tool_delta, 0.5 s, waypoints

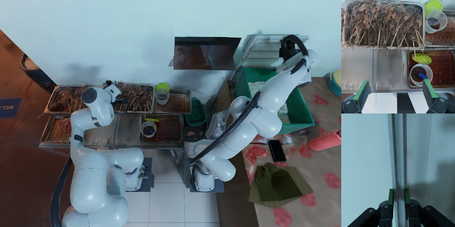R 719 663 869, -1 -6 100, 0 100 6, 21. L -332 854 517, 1 90 44, 100 -2 2, 91. Camera 1125, 0 89 46, 100 0 0

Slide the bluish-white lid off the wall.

R497502459502501500525
